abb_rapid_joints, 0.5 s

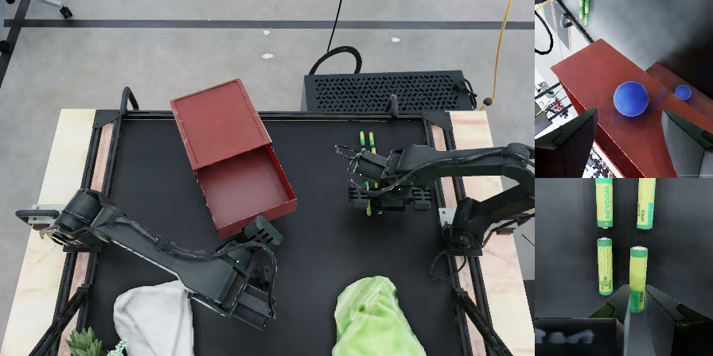R joints -23 79 35 -44 -1 66, 75 -278 32, 0 4 -100, 0 -100 -4, 9. L joints -25 122 109 -80 -56 25, -41 34 203, 76 -33 -57, -27 64 -72, 45. Camera -309 -5 1037, 42 1 -91, 1 -100 -1
T_ROB_R: MoveAbsJ [-23.1,79.1,35.2,-44.2,-0.8,66.4], vmax, fine, tool0;
T_ROB_R: g_MoveTo 9.3;
T_ROB_L: MoveAbsJ [-24.6,122.0,109.0,-79.9,-55.7,25.4], vmax, fine, tool0;
T_ROB_L: g_MoveTo 45.2;

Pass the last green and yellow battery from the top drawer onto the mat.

T_ROB_R: MoveAbsJ [-22.9,81.7,34.3,-41.9,-0.3,66.7], vmax, fine, tool0;
T_ROB_R: g_MoveTo 0.0;
T_ROB_L: MoveAbsJ [-24.7,122.8,109.6,-80.9,-56.0,23.8], vmax, fine, tool0;
T_ROB_L: g_MoveTo 45.5;
